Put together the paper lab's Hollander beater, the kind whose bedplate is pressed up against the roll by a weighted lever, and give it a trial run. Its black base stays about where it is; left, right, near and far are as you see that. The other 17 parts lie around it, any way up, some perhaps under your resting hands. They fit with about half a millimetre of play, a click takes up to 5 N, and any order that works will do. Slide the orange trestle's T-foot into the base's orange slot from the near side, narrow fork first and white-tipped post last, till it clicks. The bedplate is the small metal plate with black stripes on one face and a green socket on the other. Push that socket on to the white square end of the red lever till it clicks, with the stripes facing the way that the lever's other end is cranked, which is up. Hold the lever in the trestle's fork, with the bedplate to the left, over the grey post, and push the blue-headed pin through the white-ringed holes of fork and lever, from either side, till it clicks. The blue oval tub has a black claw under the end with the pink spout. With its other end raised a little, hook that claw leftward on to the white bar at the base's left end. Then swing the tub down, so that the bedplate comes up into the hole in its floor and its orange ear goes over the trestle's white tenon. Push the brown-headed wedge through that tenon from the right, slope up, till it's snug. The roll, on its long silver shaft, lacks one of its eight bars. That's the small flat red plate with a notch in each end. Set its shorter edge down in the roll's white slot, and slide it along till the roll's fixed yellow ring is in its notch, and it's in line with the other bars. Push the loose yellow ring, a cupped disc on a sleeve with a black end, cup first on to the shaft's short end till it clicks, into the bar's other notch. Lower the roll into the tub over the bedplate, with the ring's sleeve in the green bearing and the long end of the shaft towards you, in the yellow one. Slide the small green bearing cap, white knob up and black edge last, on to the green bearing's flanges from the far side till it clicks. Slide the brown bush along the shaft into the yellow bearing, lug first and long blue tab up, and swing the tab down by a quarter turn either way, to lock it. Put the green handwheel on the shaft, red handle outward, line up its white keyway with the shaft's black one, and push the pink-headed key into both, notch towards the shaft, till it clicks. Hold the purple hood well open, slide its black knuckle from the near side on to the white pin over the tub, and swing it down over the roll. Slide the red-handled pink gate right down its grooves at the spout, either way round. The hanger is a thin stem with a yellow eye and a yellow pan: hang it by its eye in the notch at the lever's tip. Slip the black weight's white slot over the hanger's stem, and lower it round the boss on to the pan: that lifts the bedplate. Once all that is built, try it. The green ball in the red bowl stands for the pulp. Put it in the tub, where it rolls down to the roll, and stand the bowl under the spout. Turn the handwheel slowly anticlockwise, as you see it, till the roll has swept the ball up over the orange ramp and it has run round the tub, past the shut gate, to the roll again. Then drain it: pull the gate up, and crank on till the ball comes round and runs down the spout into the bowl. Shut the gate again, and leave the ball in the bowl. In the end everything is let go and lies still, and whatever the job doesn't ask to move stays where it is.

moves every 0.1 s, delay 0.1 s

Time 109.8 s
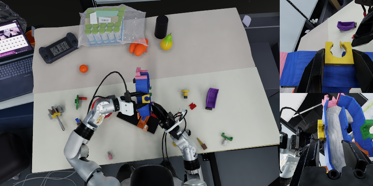C569 R514703316436471571527579556030e557733243 L509698313595525519499562421034e442695268

L499497466498512499490
L499498478497508498490
L498497487498505498490
L497495496
L496495501
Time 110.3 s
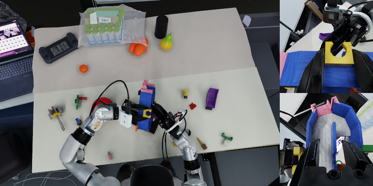C569 R514703316436471571527579556030e557733243 L510698304596527505488559420034e439695265

L496495504500497497490
L496495504500497497490
L496494505500497497490
L497494504
L497497504
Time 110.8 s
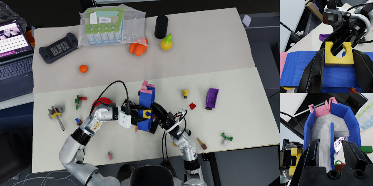C569 R514703316436471571527579556030e557733243 L510697304597525506490559420034e439695265

L498499502
hold
hold
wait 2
R496497507500501501493
R492496512500501501493
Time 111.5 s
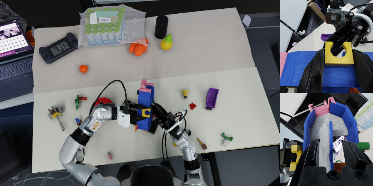C569 R513702316436471571527579556028e556733244 L509697305597524508491559420034e439695265

R493497510
R494500509
R494499508
R493498508
R495499506
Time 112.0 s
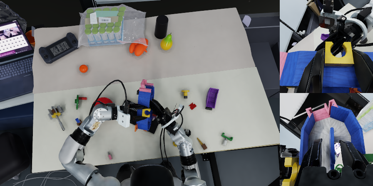C569 R510701321437470572526579556024e554732248 L509697305597524508491559420034e439695264

R496499506
R495498506
R495498505
R496499504500500500493
R497499503500500500493
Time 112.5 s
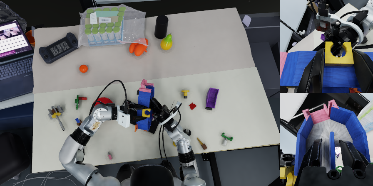C569 R508700323437471572527579555021e552732251 L509697305597524507491559420034e439695264

R498499502500500500479
R499499500500500500482
R499499500500500500495
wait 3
L501500500500500500516
L501500500500500500516
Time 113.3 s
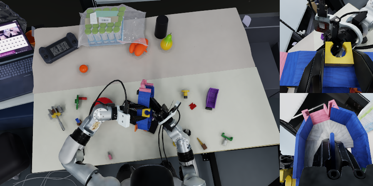C569 R508700323437471572527579555005e552732251 L509697305597524508492559420035e439695264

L501500500500500501513
R500498499
R500498499
R500498499 L500502500
hold
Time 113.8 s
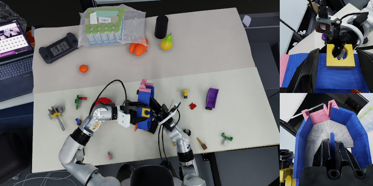C569 R507700323437472572527579555005e552732251 L509697305597524508492560420048e438694264

L493498497
L487494495
L479490493499500499500
L475488492498500497500
L466506493489499486500
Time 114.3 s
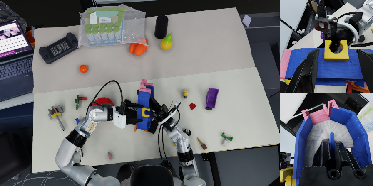C569 R507700323437471572527579555005e552731252 L503695302597525508491558419048e436695260

L459523495481498474500
R493487491508495495496 L456530499480491465500
R486476481516490491496 L457524501484485462500
R478474482523483480496 L456525501486478466500
R474481488525480471496 L454529502485473471500
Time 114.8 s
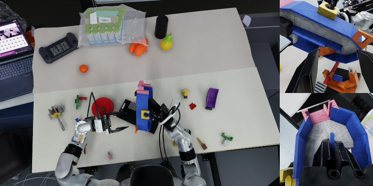C569 R503692318426466559527565571005e555726257 L485709300596481522526526407048e433705248

R475496499518479463496 L451535502483471486500
R478508507510480460496 L450539502480471499500
R482519512502484456496 L456537501480478511500
R487525515497489454496 L463532500481484515500e490480481
R491533516495496452496 L475523499486491514500e493484488
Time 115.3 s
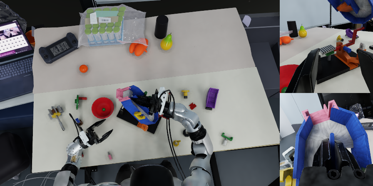C569 R492691318404511525527528592005e560705276 L465726300578491561562501421048e432708236

R495538517494501451496 L483518498490495512500
R497547517497505451496 L492509499495498507500
R498555517499507451496 L496506499497499504500
R500563514498508458496 L498504498498499502500
R504566513497509466496 L498504498
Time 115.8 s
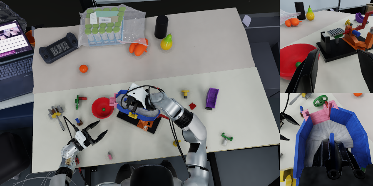C569 R485711320435573522537505593005e547686284 L461729300576503565565500424048e430704233

R508551513498508479496 L499503497
R508532513501506488496 L499503498
R507513513503505496496 L499503498
R504507510502504499496
R505502510502504499496
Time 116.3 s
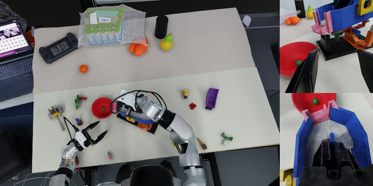C569 R485726320451584521540501591005e538687283 L461730299576504565565500424048e430704233

R505499509502504500496
R506498509502504500496
R505497509502503500496
R505497509502503500496
R505497509502504500496
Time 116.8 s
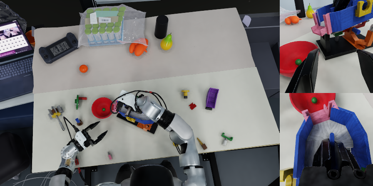C569 R485727321451585522541500591005e538687283 L461730299576504565565500424048e430704233

R503497507502503500496
R502497505
R502498502
hold
hold
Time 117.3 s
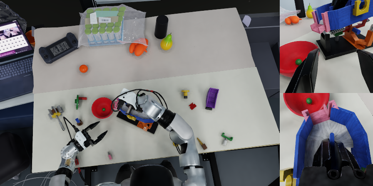C569 R486727322452584524544499590005e538687283 L461730299576504565565500424048e430704233

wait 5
R499503500499500500496
R497506500
R498507500498499500496
R498507500
R499508502
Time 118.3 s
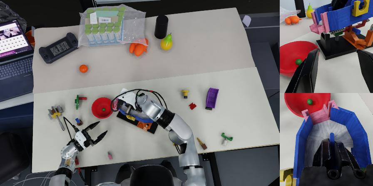C569 R486728323452584523543500590005e537687283 L461730299576504565565500424048e430704233

R497507502
R497506503
R497505502
R498505501
R499505500
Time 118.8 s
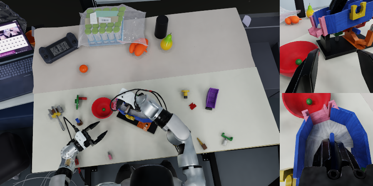C569 R484729323452585523543501590005e535688283 L461730299576504565565500424048e430704233

R498505499
R497505498
R497504498
R496504500
R496504501
